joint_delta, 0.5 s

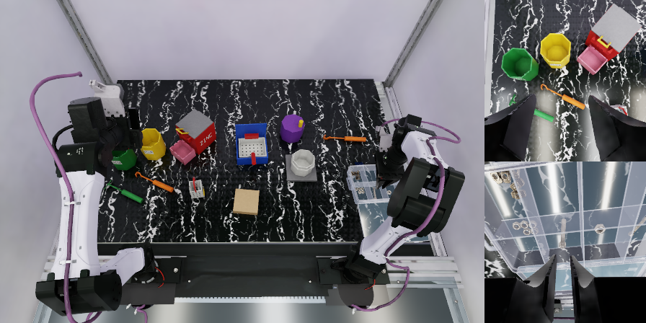R joints -23 98 67 -54 -2 -20, 258 -426 63, 9 -1 -100, -3 -100 1, 11. L joints 6 62 75 -49 4 3, 299 326 289, 81 0 -58, 0 -100 0, 61. Camera -176 11 952, 51 1 -86, 0 -100 -1

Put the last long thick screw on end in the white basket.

R496497493484502499499 L500500500500500500501
